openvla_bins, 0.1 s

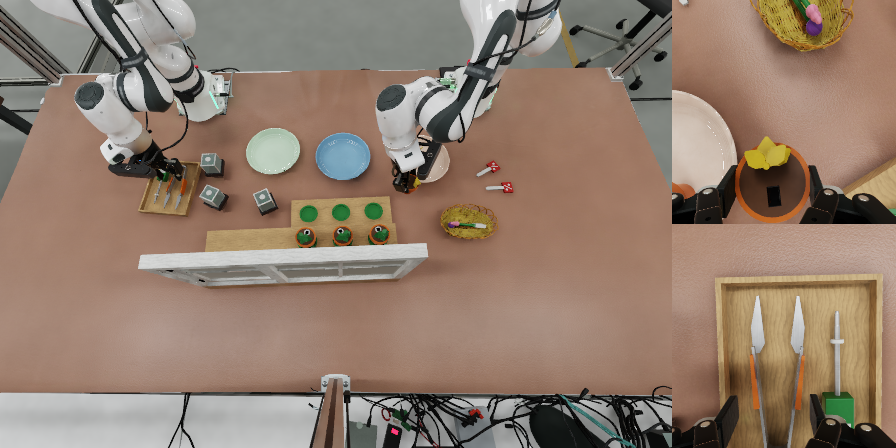R -571 -162 991, 1 41 91, -100 -8 5, 62. L 241 -135 942, 33 44 83, -47 85 -26, 61. Camera 935, -2 -33 -94

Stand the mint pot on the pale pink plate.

128 128 128 128 128 128 179 136 123 130 128 126 122 132
